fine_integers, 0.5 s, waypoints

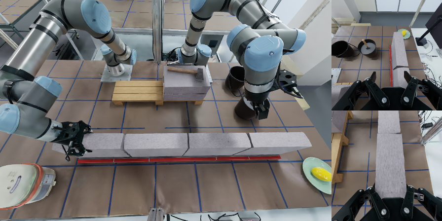R 713 -313 215, -1 34 -94, 100 1 -1, 76. L 623 425 386, 2 51 -86, 100 0 2, 88. Camera 890 13 829, -50 5 -86, 3 100 4
71324,-31336,21495,-20212,-20289,-3433,7649,62320,42463,38588,-19207,-19389,-5463,8803

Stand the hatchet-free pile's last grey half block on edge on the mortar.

71268,-31240,20667,-20189,-20268,-3398,5055,62315,42452,38603,-19206,-19388,-5466,8856
